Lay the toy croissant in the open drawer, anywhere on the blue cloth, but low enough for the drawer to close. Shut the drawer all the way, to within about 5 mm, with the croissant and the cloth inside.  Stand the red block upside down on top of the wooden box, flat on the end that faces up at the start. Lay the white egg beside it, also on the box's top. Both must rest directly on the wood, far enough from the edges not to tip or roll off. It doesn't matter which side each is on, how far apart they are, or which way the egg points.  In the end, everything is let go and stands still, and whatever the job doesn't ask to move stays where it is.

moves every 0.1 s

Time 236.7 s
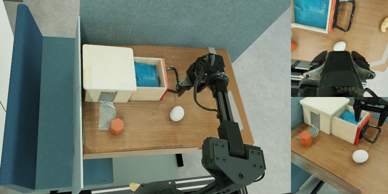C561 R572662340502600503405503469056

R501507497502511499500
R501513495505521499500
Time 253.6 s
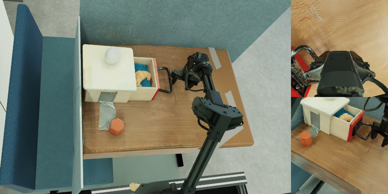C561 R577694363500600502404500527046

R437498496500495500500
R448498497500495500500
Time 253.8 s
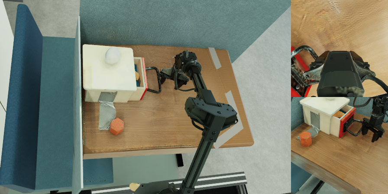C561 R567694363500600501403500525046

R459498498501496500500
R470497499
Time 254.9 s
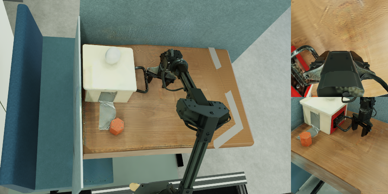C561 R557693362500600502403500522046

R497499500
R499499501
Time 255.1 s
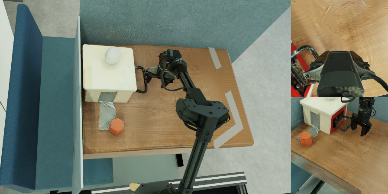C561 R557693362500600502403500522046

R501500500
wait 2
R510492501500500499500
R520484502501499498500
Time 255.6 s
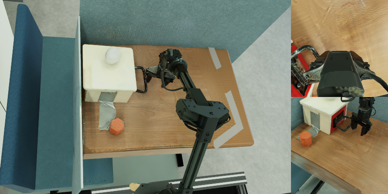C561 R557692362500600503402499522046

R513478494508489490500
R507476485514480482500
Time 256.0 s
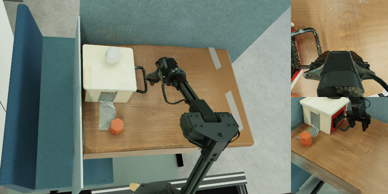C561 R557684357518594529403522490046

R485487471523459488510
R486491471521459494510
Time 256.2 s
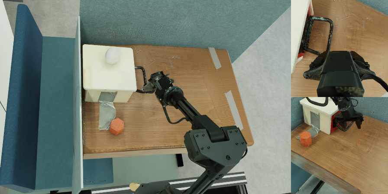C561 R553682353515588546409530471050

R489493470519461500506
R491495469516462505500
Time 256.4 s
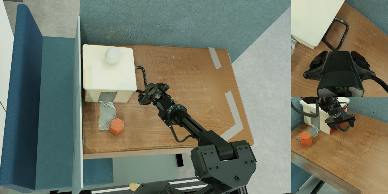C561 R548681346497580560422535449055

R491497468512463510500
R492500466506464515500
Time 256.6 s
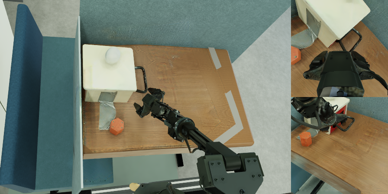C561 R542680339471572563440537429055

R493502470500466518500
R494504474495468519500
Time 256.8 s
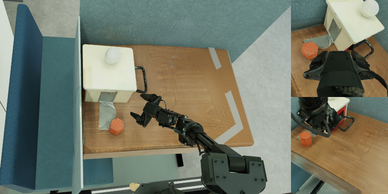C561 R536678329438563547464530412055

R495505478491468519500
R495506481488467519500
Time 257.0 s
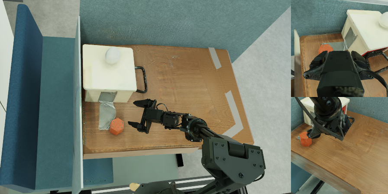C561 R533678324423557529481522404055

R492507484487465517500
R489509485486462515500
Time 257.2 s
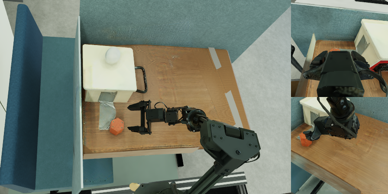C561 R531679319411544494512510401055

R489510489487462511500
R488511493488464508500
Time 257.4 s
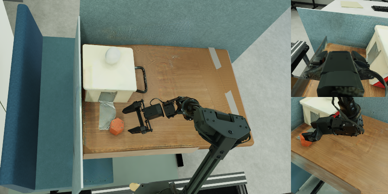C561 R529679317413536466538504407055

R489512500492474505500
R490514507495483502500
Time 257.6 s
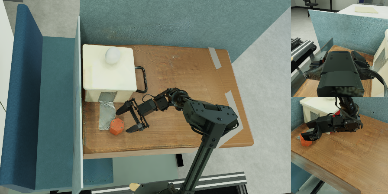C561 R526681317419531450553501415055

R496510506498492501500
R501506503
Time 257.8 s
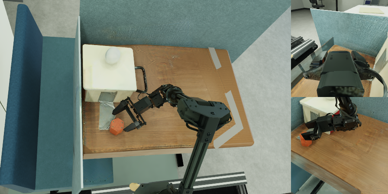C561 R525683318422530445557500418055

R504503502
R504502502
R504502502
R504502503
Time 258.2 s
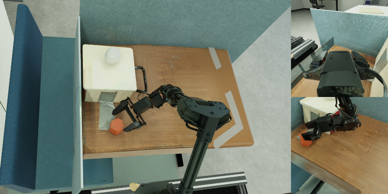C561 R525683318422529445557500418055

R504501502
R503501501
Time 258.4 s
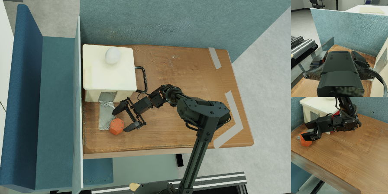C561 R525683317422530445558499418055

hold
hold
R500509501497501506500
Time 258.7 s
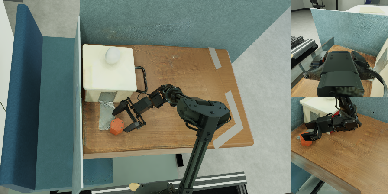C561 R525683317422530445558499418055

R500518502493502513500
R498523499494502510500
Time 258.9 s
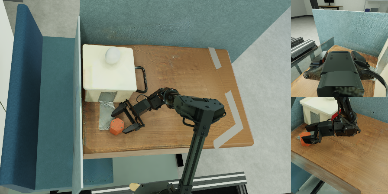C561 R525687317420519443558500419055

R496524497497501503500
R495516498499501501492
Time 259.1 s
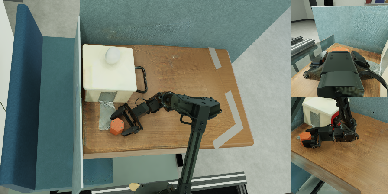C561 R525691317419515443558500418054

R496510499500501501492
R498506500501501500484
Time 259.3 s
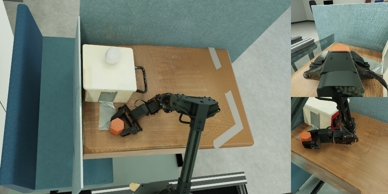C561 R524692316419514443558499418046

R498503502501501500484
R498501502501501500484
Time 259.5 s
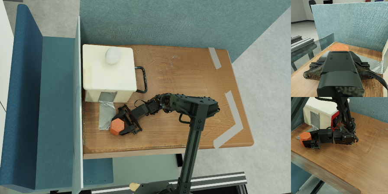C561 R524692316419515443557500418039

R499501501501501500484
R499501501501501500492
